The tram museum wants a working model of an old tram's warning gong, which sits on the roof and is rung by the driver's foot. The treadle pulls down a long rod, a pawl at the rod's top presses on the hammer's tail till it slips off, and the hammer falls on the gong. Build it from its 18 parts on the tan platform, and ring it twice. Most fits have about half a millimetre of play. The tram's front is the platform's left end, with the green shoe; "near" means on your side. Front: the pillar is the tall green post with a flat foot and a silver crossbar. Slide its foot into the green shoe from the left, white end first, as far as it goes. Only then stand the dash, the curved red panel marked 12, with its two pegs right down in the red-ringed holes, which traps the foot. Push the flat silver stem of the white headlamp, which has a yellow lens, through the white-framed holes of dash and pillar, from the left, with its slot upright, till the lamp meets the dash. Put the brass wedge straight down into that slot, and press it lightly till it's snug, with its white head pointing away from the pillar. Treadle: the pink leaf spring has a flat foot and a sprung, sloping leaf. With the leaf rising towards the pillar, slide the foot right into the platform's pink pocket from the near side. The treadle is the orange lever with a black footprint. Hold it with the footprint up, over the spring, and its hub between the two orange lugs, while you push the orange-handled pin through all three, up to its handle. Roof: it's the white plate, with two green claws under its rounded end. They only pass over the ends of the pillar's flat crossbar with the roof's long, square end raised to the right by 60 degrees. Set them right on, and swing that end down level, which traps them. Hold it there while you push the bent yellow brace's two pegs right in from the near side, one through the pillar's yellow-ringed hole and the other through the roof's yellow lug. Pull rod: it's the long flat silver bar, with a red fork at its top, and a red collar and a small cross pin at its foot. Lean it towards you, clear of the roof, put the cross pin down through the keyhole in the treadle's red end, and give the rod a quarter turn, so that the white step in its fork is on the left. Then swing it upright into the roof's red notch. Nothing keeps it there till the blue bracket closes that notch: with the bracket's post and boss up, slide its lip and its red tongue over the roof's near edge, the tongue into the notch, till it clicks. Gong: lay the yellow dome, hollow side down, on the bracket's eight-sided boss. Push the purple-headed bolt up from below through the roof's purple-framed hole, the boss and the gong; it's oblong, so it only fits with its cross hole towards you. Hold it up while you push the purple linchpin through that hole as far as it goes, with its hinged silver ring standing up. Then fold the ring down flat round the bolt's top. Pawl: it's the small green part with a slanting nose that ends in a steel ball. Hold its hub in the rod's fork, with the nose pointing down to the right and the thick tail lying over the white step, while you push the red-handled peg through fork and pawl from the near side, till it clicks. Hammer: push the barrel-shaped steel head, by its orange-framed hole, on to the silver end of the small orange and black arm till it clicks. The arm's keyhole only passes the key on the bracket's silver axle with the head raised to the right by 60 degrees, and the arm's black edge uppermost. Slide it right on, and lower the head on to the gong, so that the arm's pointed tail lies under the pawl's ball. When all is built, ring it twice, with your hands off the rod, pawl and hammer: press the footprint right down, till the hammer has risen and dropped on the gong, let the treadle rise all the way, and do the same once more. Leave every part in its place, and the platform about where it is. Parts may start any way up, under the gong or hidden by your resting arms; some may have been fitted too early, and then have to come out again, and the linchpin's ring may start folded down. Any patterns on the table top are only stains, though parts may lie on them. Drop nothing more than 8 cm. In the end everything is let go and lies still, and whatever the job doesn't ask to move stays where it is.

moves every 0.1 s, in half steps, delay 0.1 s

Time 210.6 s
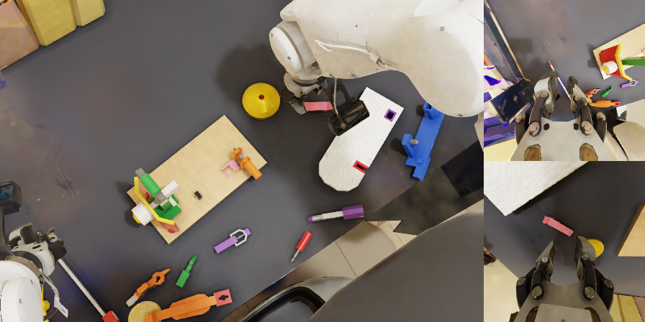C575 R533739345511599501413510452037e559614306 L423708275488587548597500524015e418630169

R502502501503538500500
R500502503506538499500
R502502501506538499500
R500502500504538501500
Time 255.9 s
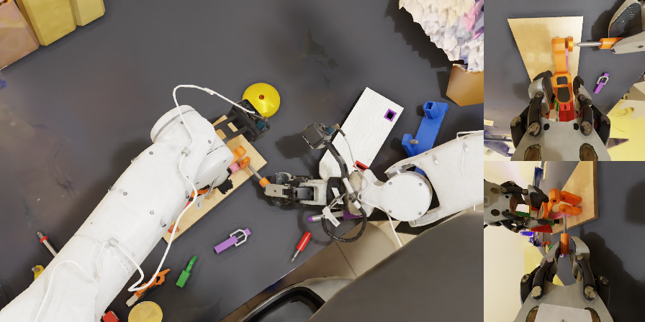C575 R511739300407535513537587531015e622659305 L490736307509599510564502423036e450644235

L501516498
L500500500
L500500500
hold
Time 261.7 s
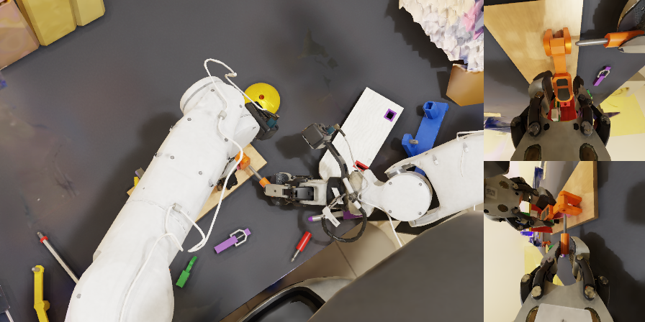C575 R511739300407535513537587531015e622659305 L489739305494599490560495420036e468644244

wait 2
R497498500502502501490 L500504500
R496498502503506502490 L502504501497500500490
hold
R498500496
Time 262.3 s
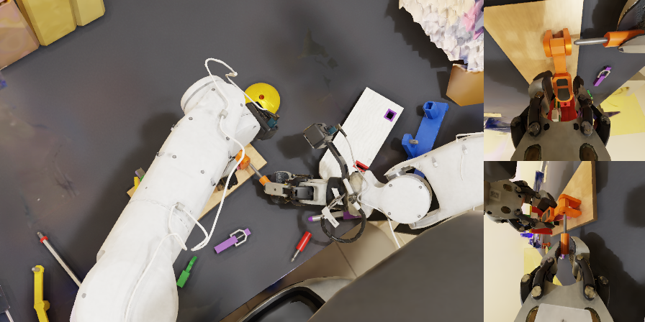C575 R511739300407534516537587531015e622659305 L489739306494599489560495420036e469644245

hold
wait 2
R498498499500498500490
hold
hold
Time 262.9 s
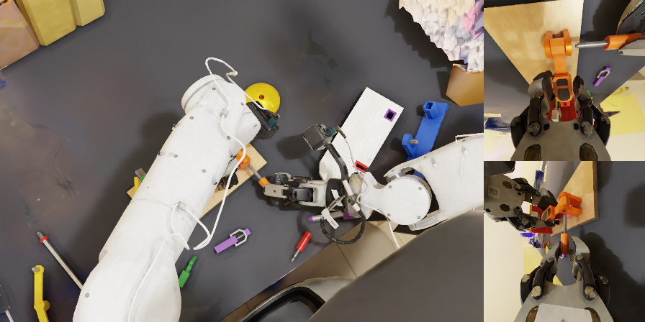C575 R510739300407534515537587531015e622659305 L489739306494599489560495420036e470645245

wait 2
R496500505500500500506
R493500510
R493500510
R491500508
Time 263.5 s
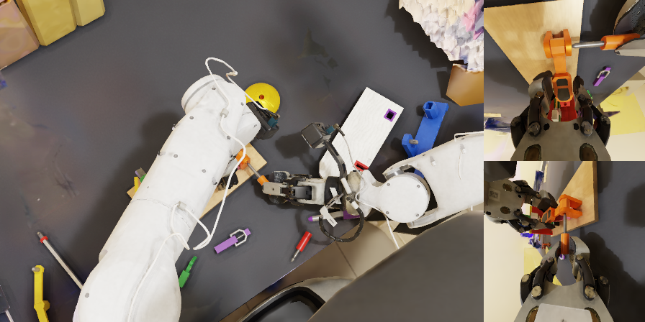C575 R509739301407534515537587531016e621659305 L489739306494599489560495420036e470645245

R491500508
R491500508
R493500510
R490500510
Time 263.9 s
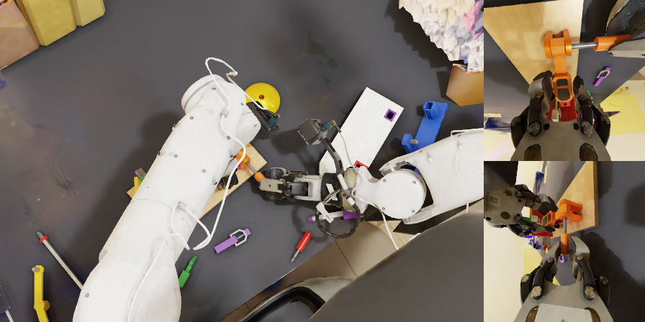C575 R508739303407534515537587531016e620660306 L489739306494599489560495420036e470645245

R494500508
R493500510
R490498513
R492498514
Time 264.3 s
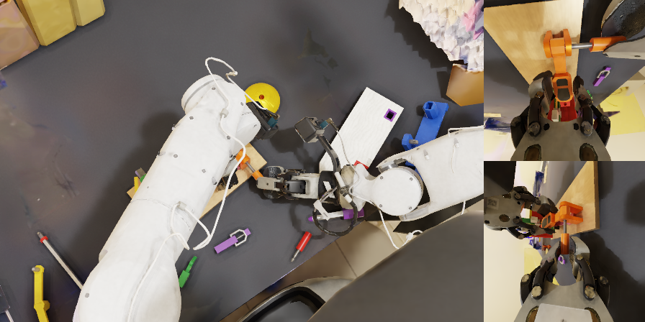C575 R507739304407534515537588531016e620660306 L489739306494599489560495420036e470645245

R492498514
R489498514
R492498511
R492498511
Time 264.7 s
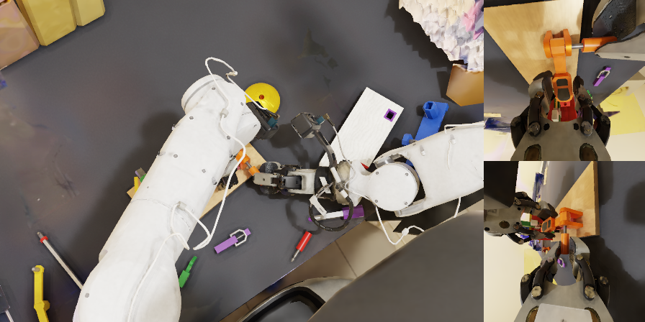C575 R505739305407534515537587531016e618660307 L489739306494599489560495420036e470645245

R490500513
R492500511
R492498514
R488498516
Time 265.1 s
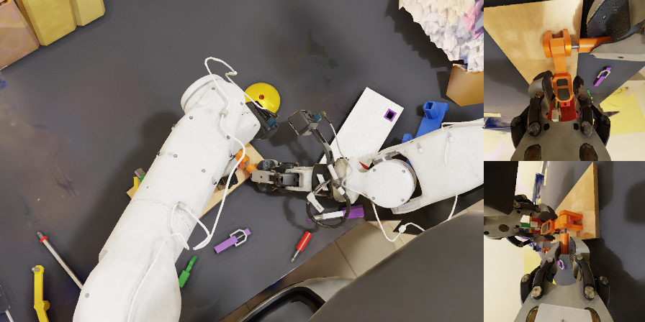C575 R504739306407534514537588531016e618660307 L489739306494599489560495420036e470645245

R500500500
R500500500500500500500 L505502496
L507502498
L507502498
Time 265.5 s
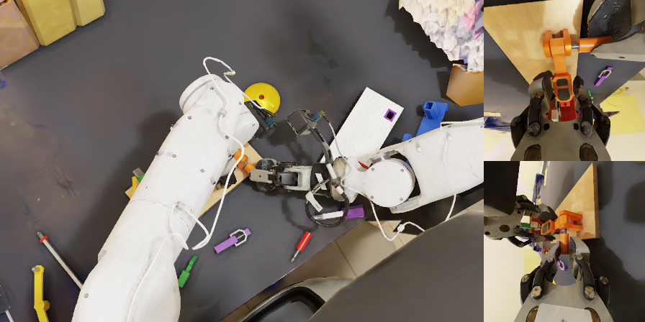C575 R504739307407534514537588531016e617660307 L488739306493599489561495421036e470645245

L507502498
L507502498
R500502500500500500514 L507502498
R500502500500500500512 L507502498
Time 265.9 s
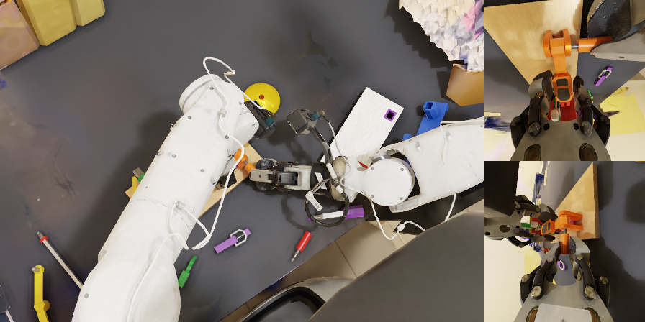C575 R504739307407534514537588531019e617660307 L488739306493599489561495421036e470645245

R500500500500500500508 L507502498
L507502498
L507502498
L507502498
R511500486 L507502498
R522500474 L507502498
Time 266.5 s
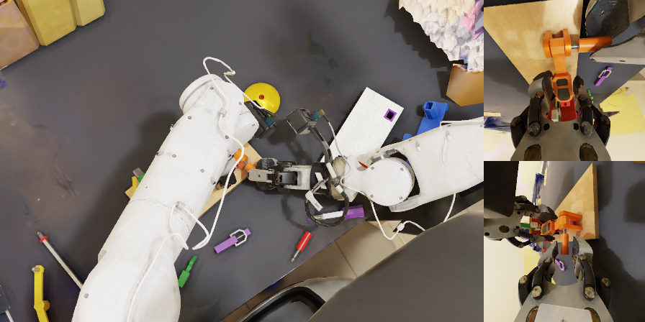C575 R504739306407534514537588531027e618660307 L488739306493599489561495421036e470645245

R524504475 L507502498
R519504482 L507502498
R515502484 L507502498
R516504485 L507502498
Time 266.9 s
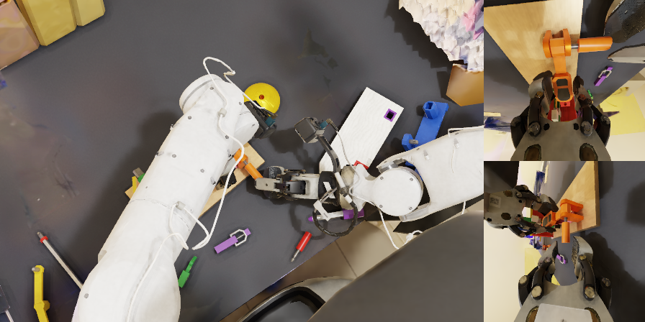C575 R508739302407534514537588531027e620660306 L488739306493599489561495421036e470645245

R514502488 L507502498
R513502490 L507502498
R509502492 L507502498
R505504496 L507502498
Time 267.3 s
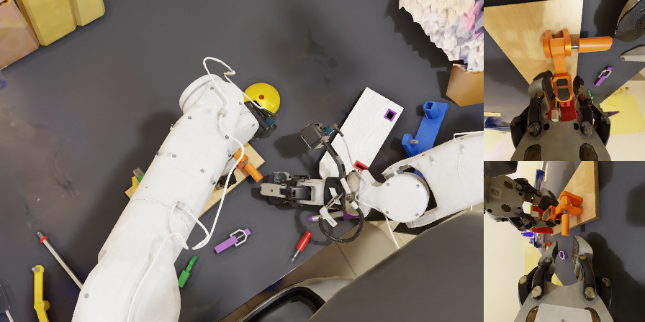C575 R510739300407534514537588531027e622659305 L488739306493599489561495421036e470645245

L507502498
R503502502503514492473 L507502498
R504504505508526486473 L507502498
R498498496508528486485 L507502498
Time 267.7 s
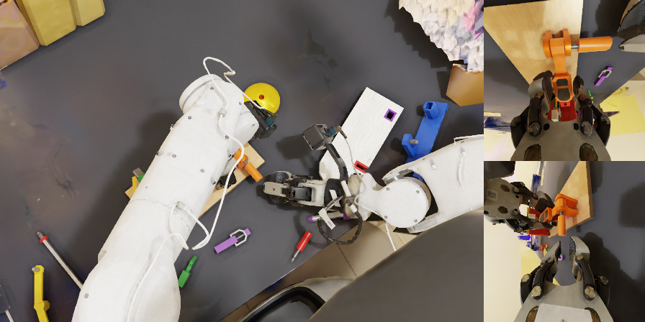C575 R511740301411539525545584530000e621661305 L488739306493599489561495421036e470645245

R495500496508528486500 L507502498
R495500496507528488500 L507502498
R497500498507528488500 L507502498
R498500496508530486500 L507502498
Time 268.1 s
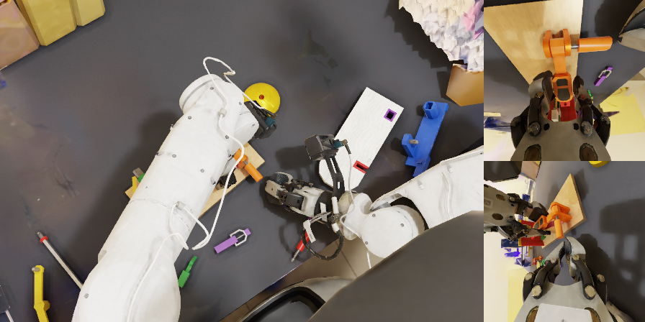C575 R511741303424545546560577523000e616665305 L488739306493599489561495421036e470645245

R495500496508530486500 L507502498
R493500492503516492500 L507502498
R495498494 L507502498
L507502498
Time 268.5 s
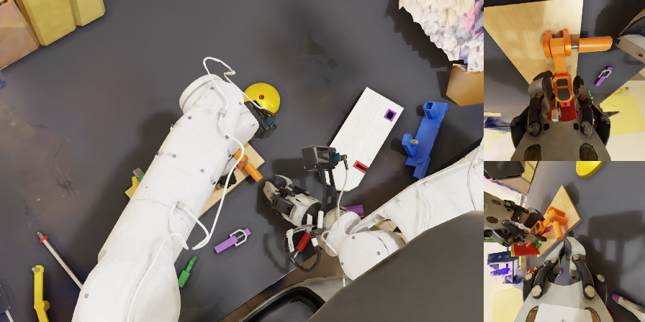C575 R510741302433548557567572518000e611671304 L488739306493599489561495421036e470645245

L507502498
L507502498
L507502498
L507502498
L507502498
R496500505 L507502498
R492500507 L507502498
R491500508 L507502498
R490498510 L507502498
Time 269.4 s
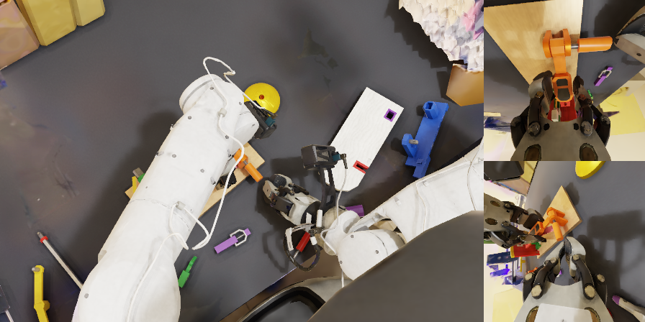C575 R510741303434548557567572517000e610670304 L488739306493599489561495421036e470645245

R489498512 L507502498
R491498508 L507502498
R490498507 L507502498
R488500509 L507502498
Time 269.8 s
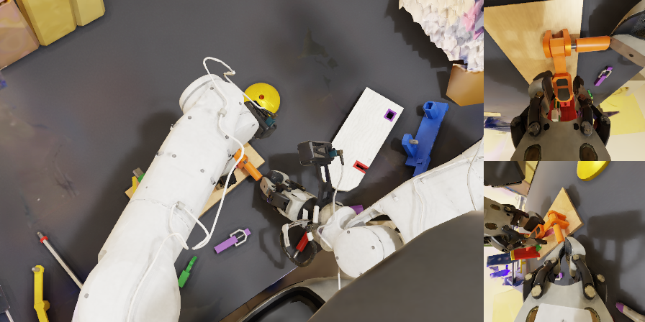C575 R508741305434548557567572517000e610670305 L488739306493599489561495421036e470645245

R490498510 L507502498
R494498505 L507502498
R496498502 L507502498
R496498502 L507502498
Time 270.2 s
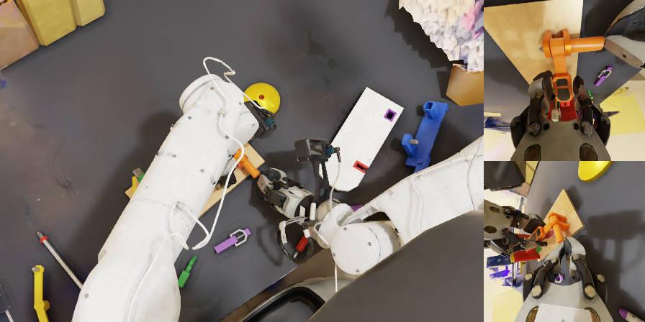C575 R507741306434548557567572517000e610670305 L488739306493599489561495421036e470645245

L507502498
L507502498
L507502498
L507502498
R500500500 L507502498
L507502498
L507502498
L507502498
R511498488 L507502498
R518496479 L507502498
R518500479 L507502498
R518498483 L507502498
R518494486 L507502498
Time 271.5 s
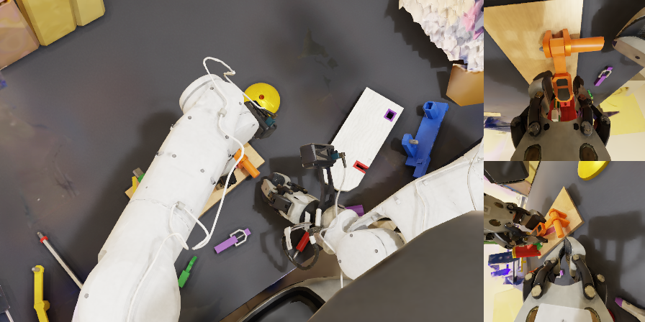C575 R510739303433547558567572518000e611670304 L488739306493599489561495421036e470645245

R516494485 L507502498
R515496486 L507502498
R514496488 L507502498
R514498488 L507502498
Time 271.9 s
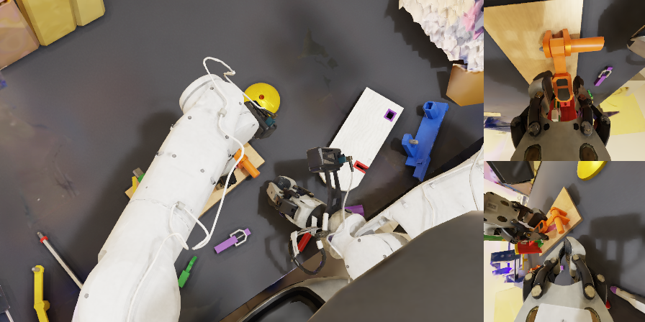C575 R512738301433547558567572518000e613670304 L488739306493599489561495421036e470645245

R511496488 L507502498
R511498488 L507502498
R508500493 L507502498
R505502496 L507502498
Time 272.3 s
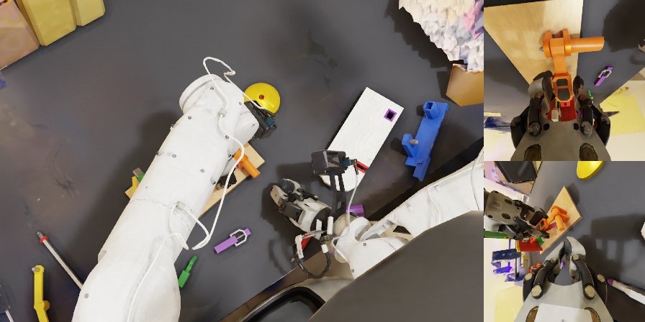C575 R514737300433547557567572518000e614669304 L488739306493599489561495421036e470645245

R504502498 L507502498
R504502498 L507502498
R504502498 L507502498
R502502497 L507502498
R502502497 L507502498
L507502498
L507502498
L507502498
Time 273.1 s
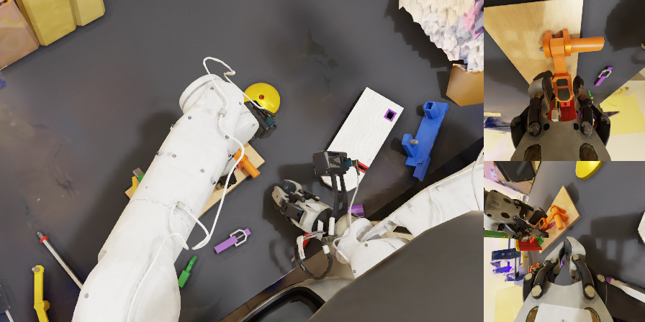C575 R514737299434548557567572518000e614669304 L488739306493599489561495421036e470645245

L507502498
L507502498501502498514
L507502498501502498510
L507500498498502499508
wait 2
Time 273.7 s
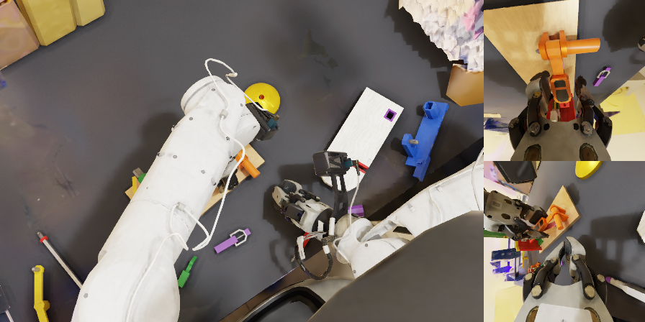C575 R514737299434548557567572518000e614669304 L489739305494599489560495420045e469644245

hold
L500476503
L501454506
L503442510
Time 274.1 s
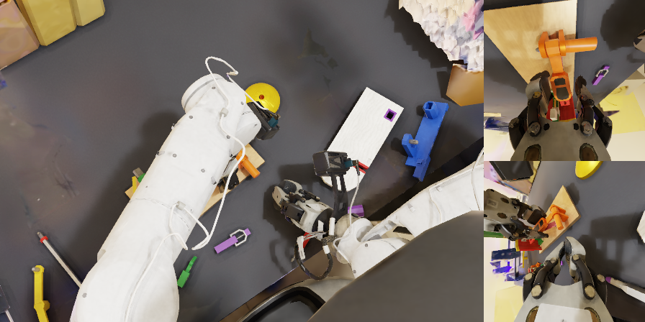C575 R514737299434548557567572518000e614669304 L490735305494599488560494420045e469643245

L503442510
L501464506
L499486504
hold
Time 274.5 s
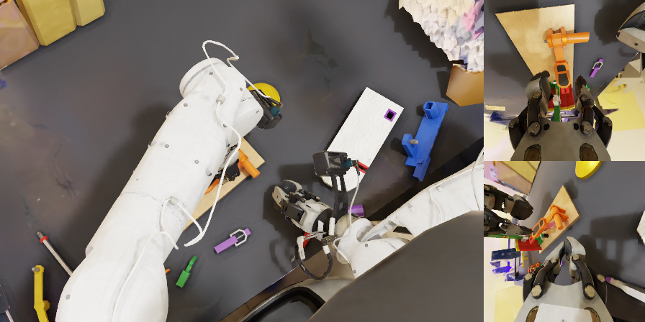C575 R514737299434548557567572518000e614669304 L490728307494599489560495420045e467638245

hold
hold
R512486511502494491500 L481474498500494500486
R526472522502488484500 L464452498499490502486
R529460534505488484500 L450440500500488503491
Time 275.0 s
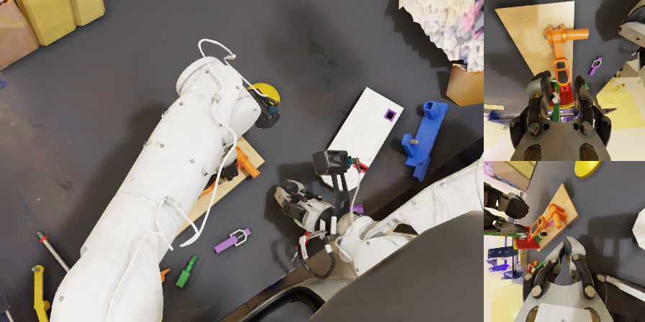C575 R517735300434552554571568521000e618665304 L486724306494599488563494422033e465636244

R529460534505488484500 L454440501499488502500
R529460532505488484500 L453440500499488502500e479448492
R529458532505488484500 L454442501502488501500e483444492
R528458533505488484500 L444440501501488506500
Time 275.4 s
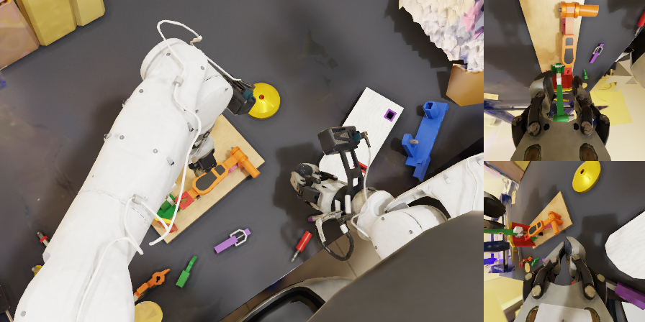C575 R523729305437560549577557530000e628654303 L478712306495599486569494428032e460628242

R526458535506488485500 L447440498499486504500
R526460535506488485500 L451442498499486502500
R524462535506488482500 L452440501499486502500
R520462537506488482500 L452440501499488502500e499454492
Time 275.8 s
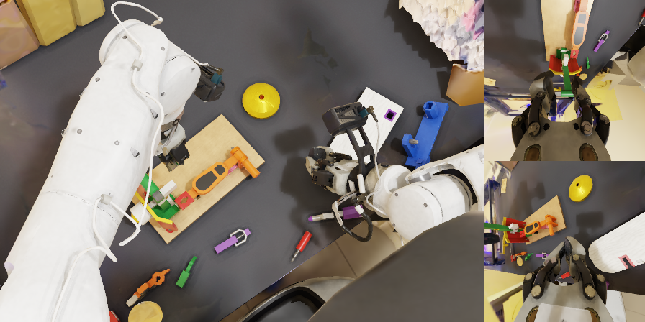C575 R530723311441568544581545539000e636645299 L468701305494599484576494435032e457620240

R516460539506488485500 L453442500500488503500e502450491
R512460544506488485500 L438446496500484507500
R510462547508486483500 L438452489499482504500
R506466545506488485500 L440460490499484504500
